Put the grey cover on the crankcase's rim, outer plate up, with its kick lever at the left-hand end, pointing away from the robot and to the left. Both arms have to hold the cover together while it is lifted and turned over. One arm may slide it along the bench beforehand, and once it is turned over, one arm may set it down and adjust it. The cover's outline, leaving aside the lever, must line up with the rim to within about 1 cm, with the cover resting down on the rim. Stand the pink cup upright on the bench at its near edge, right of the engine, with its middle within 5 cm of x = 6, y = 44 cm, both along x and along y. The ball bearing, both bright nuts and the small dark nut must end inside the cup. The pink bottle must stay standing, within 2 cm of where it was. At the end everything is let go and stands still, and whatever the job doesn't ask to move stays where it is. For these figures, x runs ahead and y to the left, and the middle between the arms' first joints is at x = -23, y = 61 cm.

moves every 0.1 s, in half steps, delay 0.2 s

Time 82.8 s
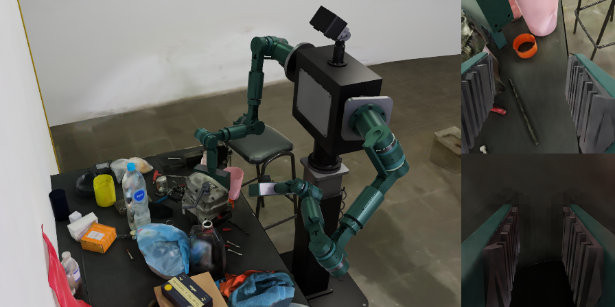C534 R479843657497600493591499458021e527781713 L525798624463563568593520532040e566751502

R475492504496494511492
R475496504494492515494
R474498501492492516495
R474500501491490518500
R474502501491490518500
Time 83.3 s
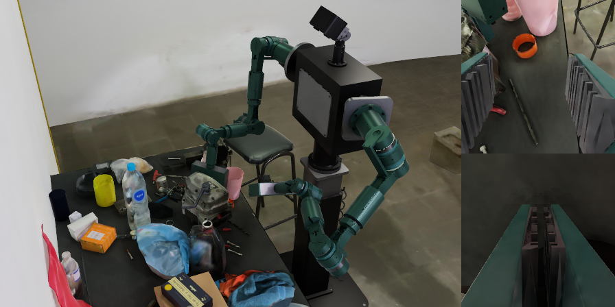C534 R473841657488598487593507463002e527783718 L525798624463563568593520532040e566751502

R477506500492492516500
R477508498493494514500
R485510499497496509500
R490508498498496506500
R494504498
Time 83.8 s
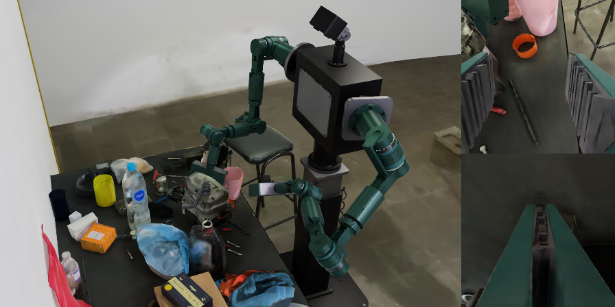C534 R467843658475595479594518470000e529787726 L525798624463563568593520532040e566751502

hold
hold
hold
R501504498
R501508496501500498500
R504506495
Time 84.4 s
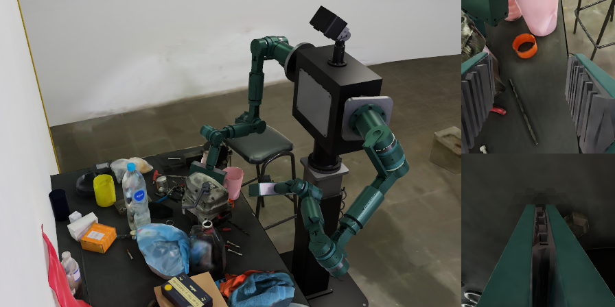C534 R466844658473594478594520471000e529787727 L525798624463563568593520532040e566751502

R505504493501498498500
R508502496
R510500497501498496500
R511502498
R511500498501500496500
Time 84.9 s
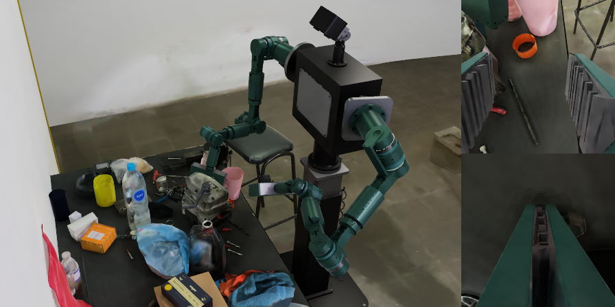C534 R466845657475594479594519471000e529787726 L525798624463563568593520532040e566751502

R513502499503502497500
R515502501503502497500
R515500501505500498500e496498499
R515500501
R506500502
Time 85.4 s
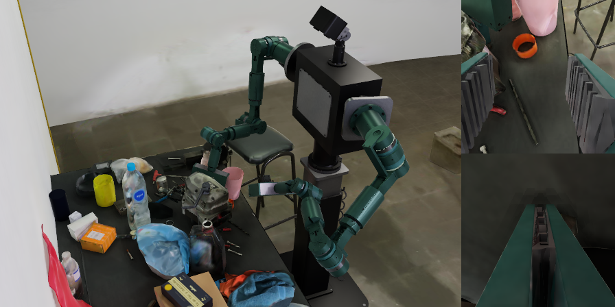C534 R470845656477595481595517472000e529787724 L525798624463563568593520532040e566751502

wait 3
R497502501
R495502502
R492504504
R492506504
R497506501
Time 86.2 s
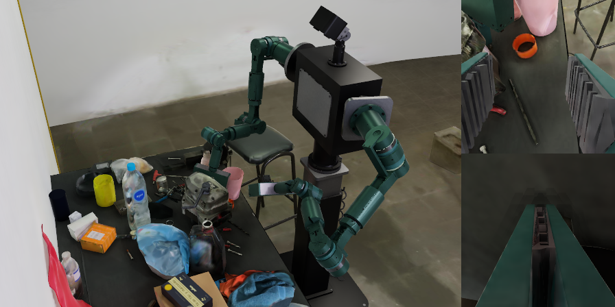C534 R471845656478596481595517472000e529786724 L525798624463563568593520532040e566751502

R498506499
R497504501
R498504499
R498504499
R497504501
R498504499
R498504499
R498504499
hold
R497504501
R497504501
R498504499
hold
R498504499
R501494498501502498500
R503486499
R503484499501506496500
R504484500500510496500
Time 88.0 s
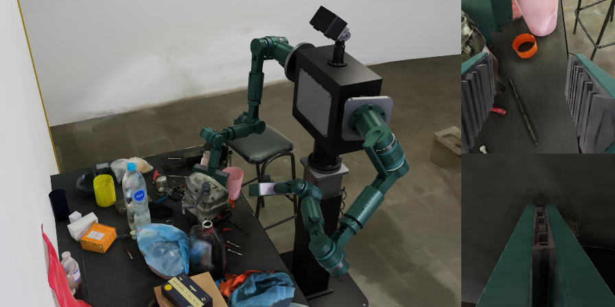C534 R470845656479596482595516472000e528786724 L525798624463563568593520532040e566751502

R510486497500516494500
R514494497500520489500
R515498493499518491500
R515502495501516492500
R510506495500510494500
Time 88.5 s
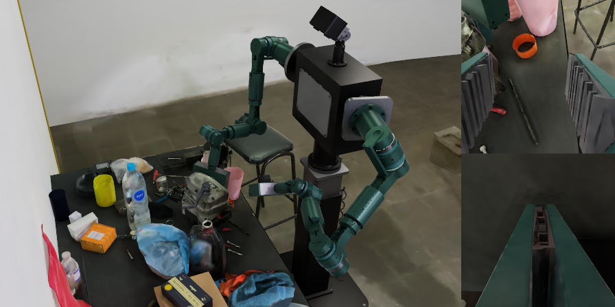C534 R473842657483597485591510459000e529785720 L525798624463563568593520532040e566751502

R503510497e518496487
R501512498e516498491
R503512499
R500506500
hold
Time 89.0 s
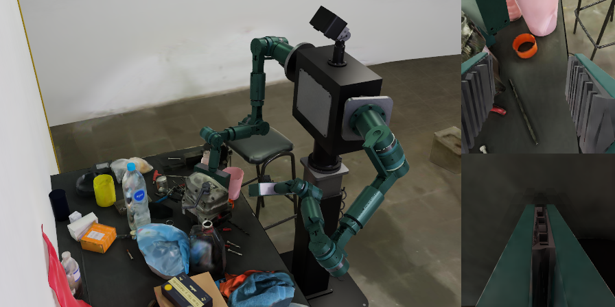C534 R474844656485598486588507454000e532783716 L525798624463563568593520532040e566751502

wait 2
R502502501
R503502503
R504502506501500498500
R506502507503500497500
R508500507504498495500
R510498508505498493500
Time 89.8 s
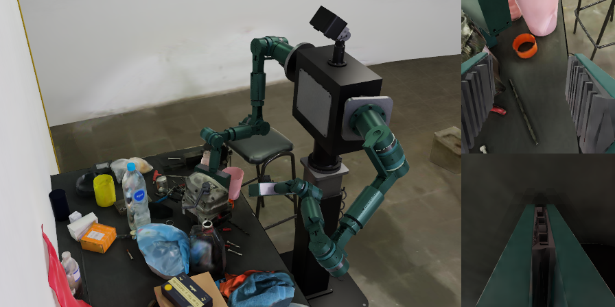C534 R475845656486598486588507454000e532783716 L525798624463563568593520532040e566751502

R509500510507500494500
R509500510507498494500
R510500508507498494500
R507500509507498494500
R507498509505498493500
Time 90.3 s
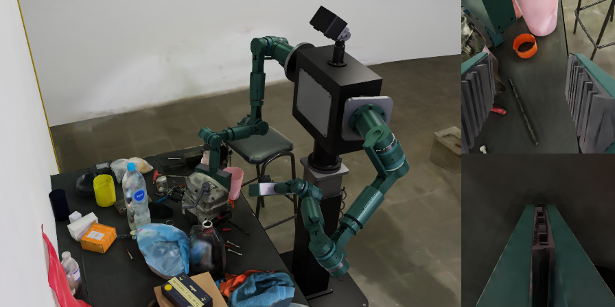C534 R478845658492599491589504455000e531783715 L525798624463563568593520532040e566751502

R506498507
R503500503
hold
hold
hold
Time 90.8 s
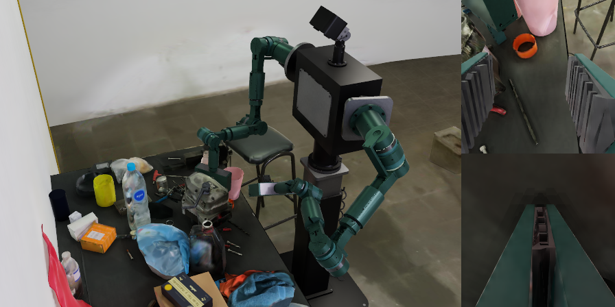C534 R479845660495600494590502456000e530782714 L525798624463563568593520532040e566751502

R498494499
R496488499
R491488490495502507500
R483488483491504512500
R482496485490502511500
R480500484490502511500
R487506489493502506500
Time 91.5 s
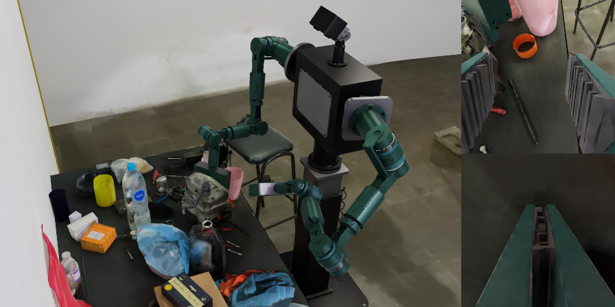C534 R476842657490599490589505455000e530782714 L525798624463563568593520532040e566751502

R491512490497502503500
R495514496
R498514499
R501514498
R499512497
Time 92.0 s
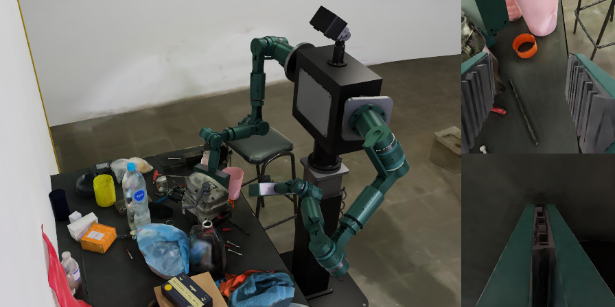C534 R474845656485598486588507453000e532783716 L525798624463563568593520532040e566751502

R497510497
R498508495
R498508493
R498508493
R498508495
R498510495
R498508495
R498508493
R498508495
R498508495
R498508495
R498508495
R498508493
R501508496
R503508499
R504506501
R507506505501500498500
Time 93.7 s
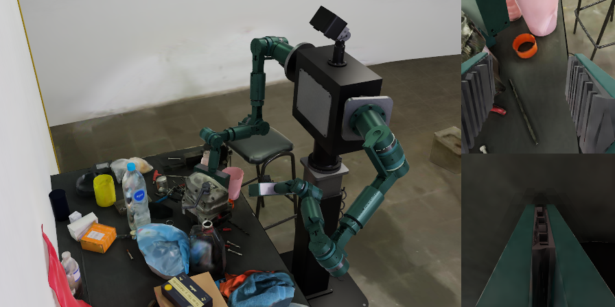C534 R474845656485598486588507453000e532783716 L525798624463563568593520532040e566751502

R510504508504498495500
R512504509505498493500
R514504509505498493500
R511504510507498494500
R511502510507498494500
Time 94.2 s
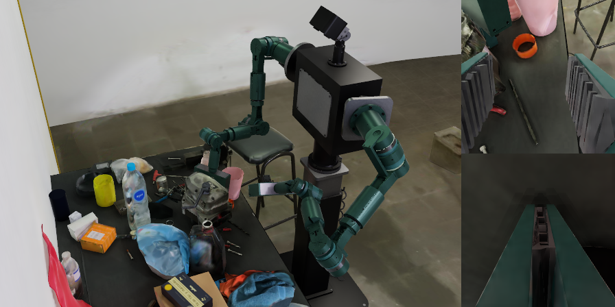C534 R475845656487598487589506454000e532783716 L525798624463563568593520532040e566751502

R514502509505498493500
R511502510505500493500
R511502510505500493500
R509502510504498495500
R506500507
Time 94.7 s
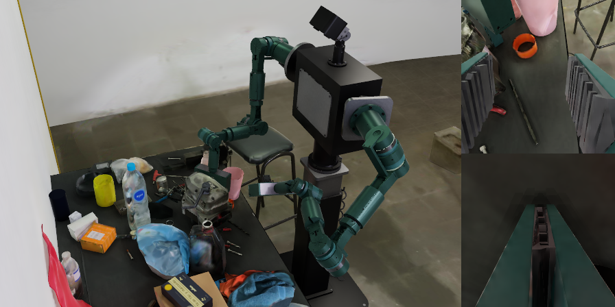C534 R478845658493599491589503455000e530782715 L525798624463563568593520532040e566751502

R505502504
R503502503
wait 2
R501496503500500500532
R499490502497502501532
R489490500493504502524
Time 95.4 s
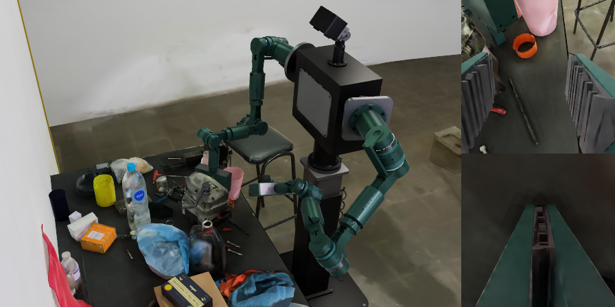C534 R479845660494600492590502456004e530782715 L525798624463563568593520532040e566751502

R481492499490504503513
R485498494490504503500
R490500488490504503500
R491500484492504504500
R491502484492504504500
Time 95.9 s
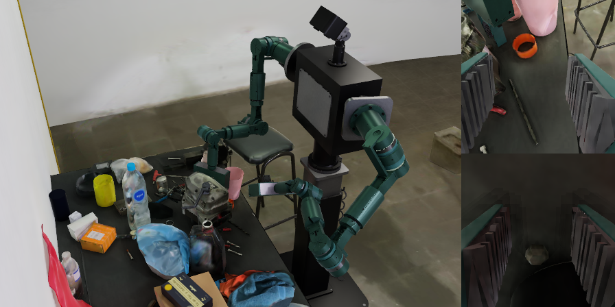C534 R477844659493599486588500453032e531784717 L525798624463563568593520532040e566751502

R489502483493502502500
R491502484495502502500
R494504487
R495504490
R493506491
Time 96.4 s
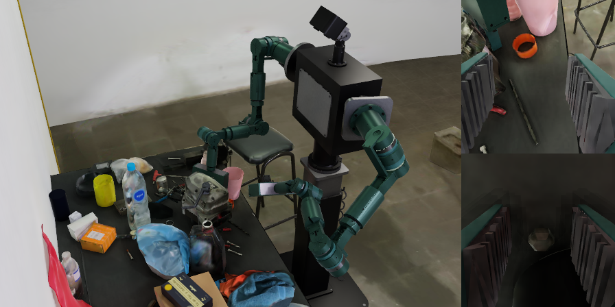C534 R475845657490598482588500452032e531784717 L525798624463563568593520532040e565751503

R495510492
R495508492
R493506491
R491506490
R493506489
R493506489
R491506490
R493506491
R493508489
R493506489
R493506489
R491506490
R491506490
R493506489
R495504492 L498502512
R496500494500500500500 L497504526
R500488500503498497500 L493508553500498500500
R504476506506496496500 L489510575
R508458507508494495495 L489512594
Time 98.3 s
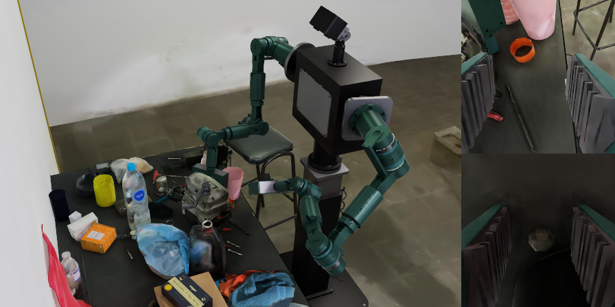C534 R475845657491598483588500452032e531783716 L525799628463563568593520532040e563753508

R510446508513494494495 L487514604e474544605
R507430503513494494490 L485516603500498500500e481542608
R506420500510492495490 L486518601
R505412498508494496490 L482522594
R503406497508496496490 L479526586
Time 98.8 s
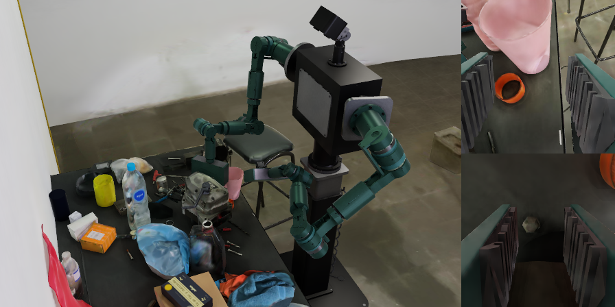C534 R477831658498600492590499457023e525779711 L521803653461563567592520534040e555762532

R501412496504496500491 L482522566
R501420496503496499493 L486518550
R501444496503498499495 L490512526e505510527
R499464497502498501495 L498504512e507508511
R500484500e484496503 L500502504
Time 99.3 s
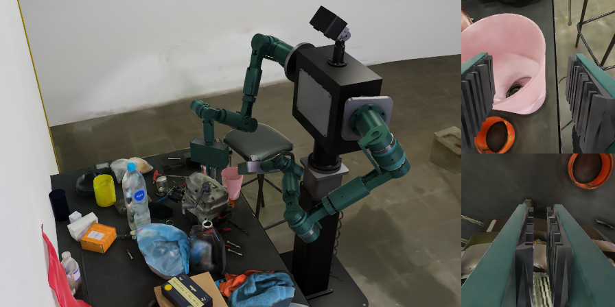C534 R479809658501600498592499460006e518771703 L515809671461563567592520534040e552764550

R499496497e489500507
hold
hold
hold
R500498500500492500500 L498504506
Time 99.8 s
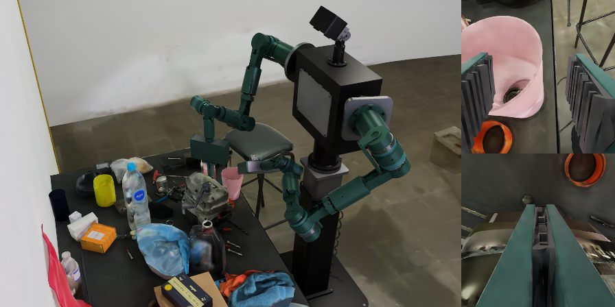C534 R479806658501600499592499462000e515769702 L515809672461563567592520534040e553765552

R500498500500482500500 L496508511
R500500500500462500500 L490518522
R499500502500446500500 L486526531
R499500502500436500500e452500531 L486528533
R499500502502428501500e447498534 L487528534
R499500504501426503500 L490522526
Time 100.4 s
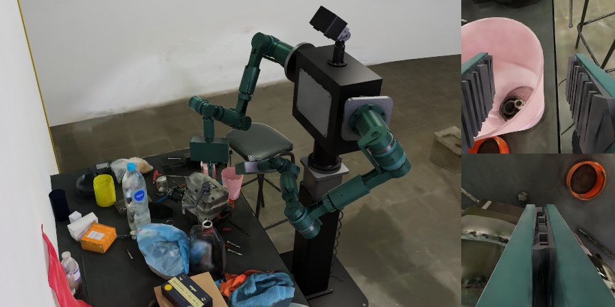C534 R479806658501600499600498495000e510769705 L512814677461563567592520534040e554766556

R499500504501428503500 L493516519
R499500502502428501500 L494510511500500500495
R499498502500426500500 L498504506500500500495
R499498502499426502500 L499502504500500500490
R499500502501428503500 L499500502500500500490
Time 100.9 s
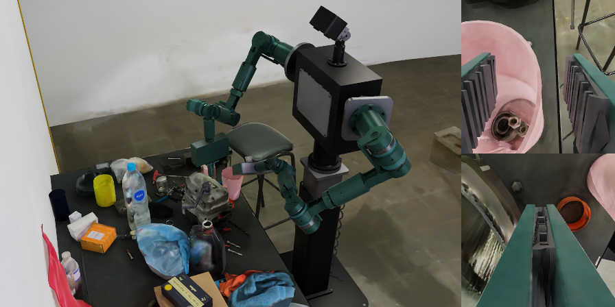C534 R480806658501600500578499562000e499768712 L510818682461563567592520534036e554766562

R499500502501428503500 L500500500500500500490
R499500502499426502500 L500500500500500500490
R499500502499426502500 L500498500500500500490
R499500502499428502500 L501496498500500500490
R499498502499428504500 L501482498500500500492
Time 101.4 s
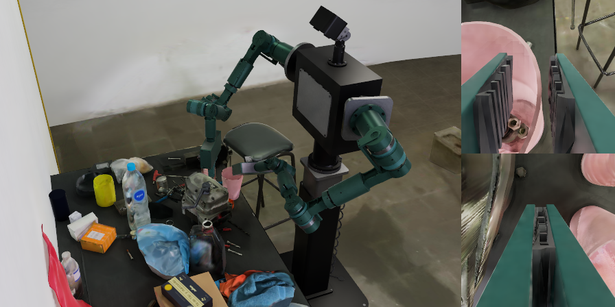C534 R480806659499600500517500599000e490765717 L510818682461563567592520534018e554766563

R499498502499426504500e482490515 L503472499500500500494
R499500502499426502500e482490515 L506466489500500500495
R502500501499428502500 L511462481500500500495
R500500500499428502500 L518468464500500500495
R499500502497428501500 L524476447500500500505
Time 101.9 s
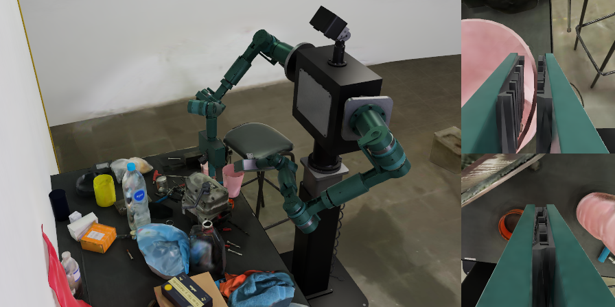C534 R480806659498600498447501585000e484761722 L512813681462563567592519534008e553765560

R499498502497428501500 L529486434
R499500502499426502500 L532492426
R499500502497428501500 L531500422
R502500501497428501500 L531500418
R499500502497428501500 L530500419
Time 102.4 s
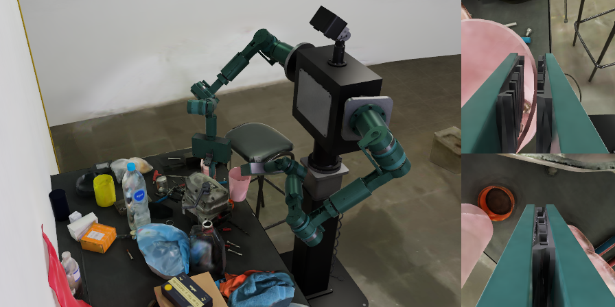C534 R480806660500600495404501528000e477756727 L519808665462563567592519534008e555766544

R499498502498428499500 L527500421e548514424
R499498502498436499500e492492505 L522502436e546514440
R500500500497446501500e497496503 L519504449
R502500501499466502500 L510500472
R501500503500480500500 L502500488
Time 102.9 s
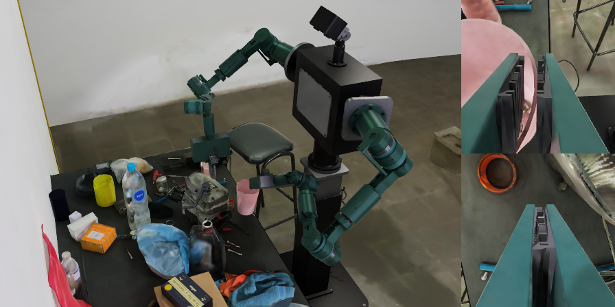C534 R480806660503600494407501462000e473752730 L527808645462564567592519534008e565769526

R500500500500490500500
hold
hold
hold
R506504502497500503500
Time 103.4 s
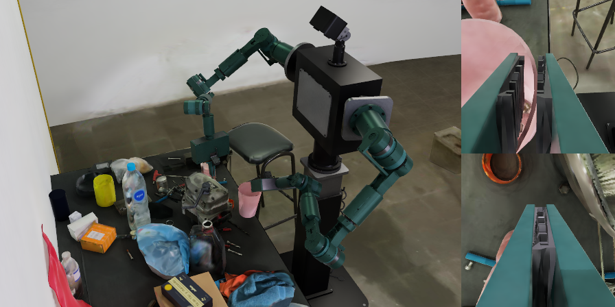C534 R480806660504600494414501450000e472751731 L528808643462564567592519535008e567769523

R511510506495500507500
R519522511489500517500
R525532513483500523500
R522538517481498527500
R518540515479498533500
R511542510477498532500
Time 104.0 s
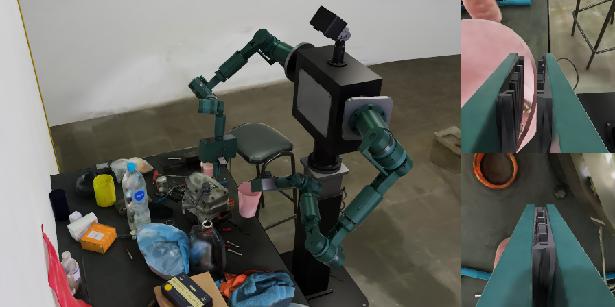C534 R484811662489598484415482451000e474757738 L528808643462564567592519534008e567769523

R505542508478498530500
R496542505480498531500
R491542501479498533500
R487544495477500532500
R483546494479498533500
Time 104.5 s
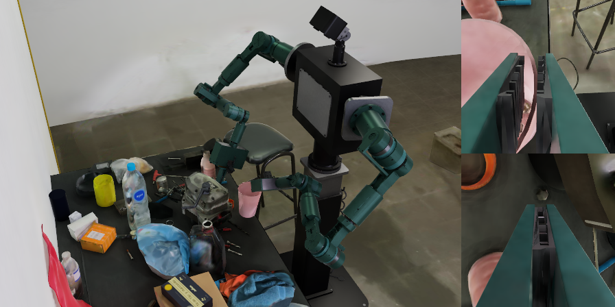C534 R485822664461584464427447457000e481768751 L528808643462564567592519534008e567769523

R476550489484498526500
R471556485486498520500
R468550482491500512500
R469544480498500506500
R478530483
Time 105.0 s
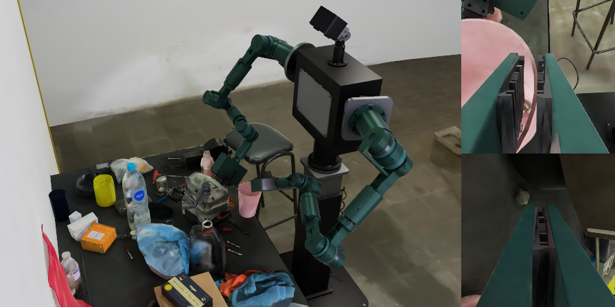C534 R478836661443566451442425467000e491776760 L528808643462564567592519534008e567769523

R489516490
R495508496
R498500499
hold
hold
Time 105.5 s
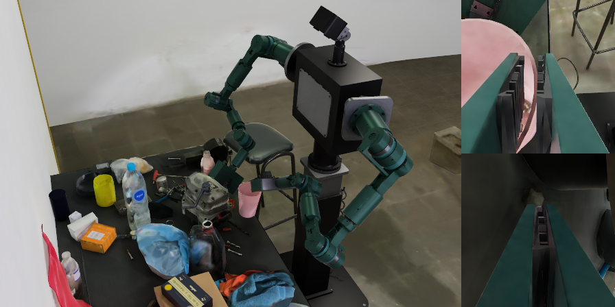C534 R475842658442564451444424467000e492777758 L528808643462564567592519534008e567769523

R496502494
R493504489
R489502483
R486502480
R485500482
R484500486
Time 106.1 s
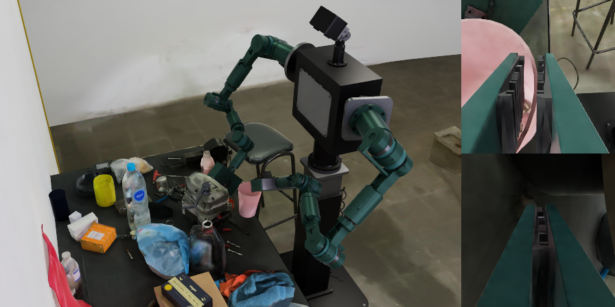C534 R473842656442564451444424468000e492777757 L528808643462564567592519534008e567769523

R487504489
R490506492
R493508495
R495508496
R501506498
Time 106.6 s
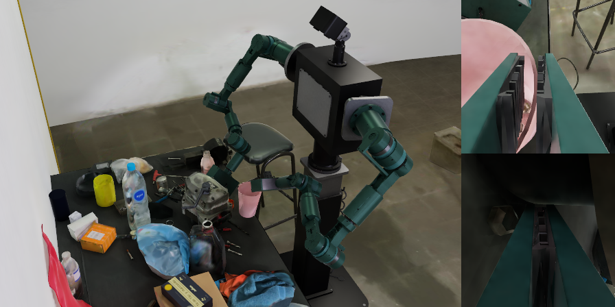C534 R469843653442564450443424468000e491776754 L528808643462564567592519534008e567769523

R502504501
R500500500500500500500
R500500500500500500500
R493492485
R491492495
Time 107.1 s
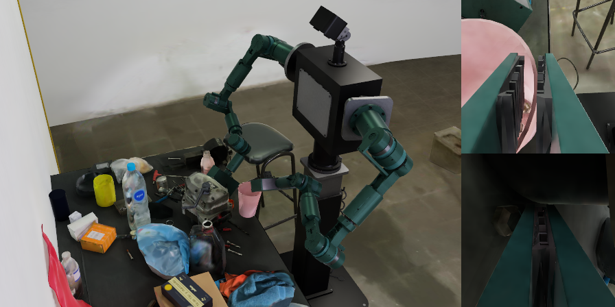C534 R469844653441564451443424468000e491776754 L528808643462564567592519534008e567769523

hold
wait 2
R500498500
R504498501502498501500
R508498507
R514500509
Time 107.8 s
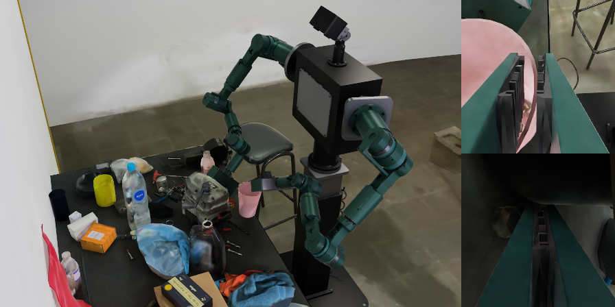C534 R469844653442565451443425468000e491776754 L528808643462564567592519534008e567769523

R517500513
R520500516
R520502516
R520502514
R519500513
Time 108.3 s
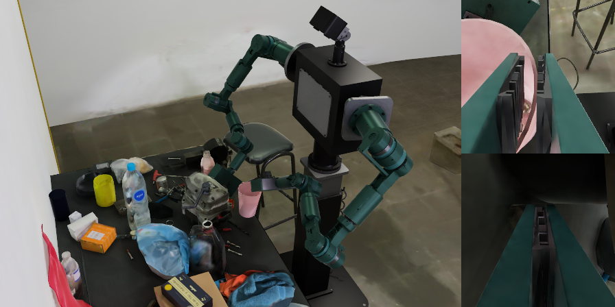C534 R473843655442564450444424467000e492777755 L528808643462564567592519534008e567769523

R517500513
R510500508
R504500501
hold
hold
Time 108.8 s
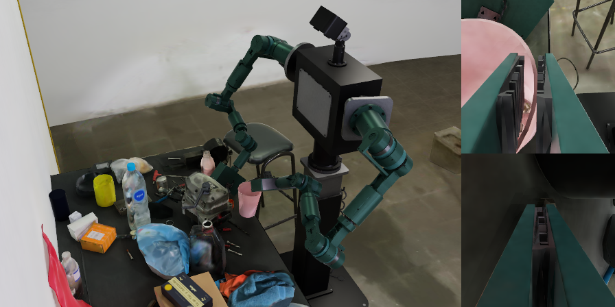C534 R477843658442565450444424467000e493778758 L528808643462564567592519534008e567769523

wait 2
R496496499501498498500
R493494497
R488490493
R486488491498498499500
R483492489
R481496489
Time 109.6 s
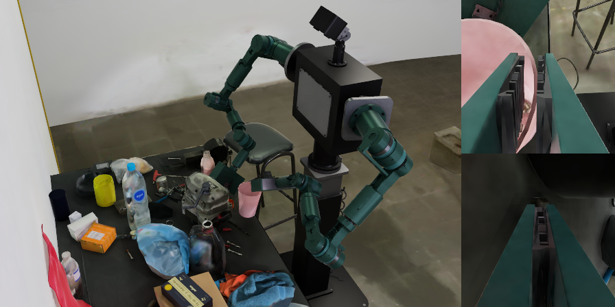C534 R476842657443566450443425466000e492777757 L528808643462564567592519534008e567769523

R481498487
R481500487
R485502488
R489504490
R492506493
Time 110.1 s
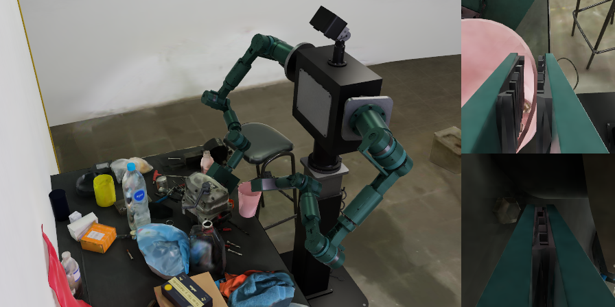C534 R471842655444565450443425466000e489775756 L528808643462564567592519534008e567769523

R493508495
R495510496
R499508497
R502508501
R500500500500500500500
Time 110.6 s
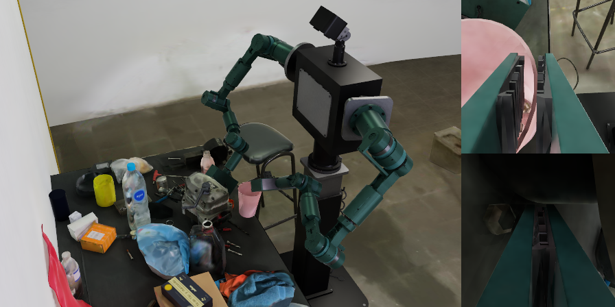C534 R469844653444565450443425467000e489775755 L528808643462564567592519534008e567769523

R500500500500500500500
R500502496
hold
hold
hold
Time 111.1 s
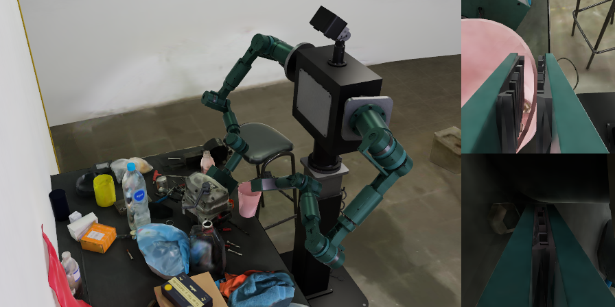C534 R469844653444566450443425467000e489775755 L528808643462564567592519534008e567769523

R502502501
R502504501
R503504503503500499500
R505504504
R507504505503502497500
R510504508506504496500
R513502511507502494500
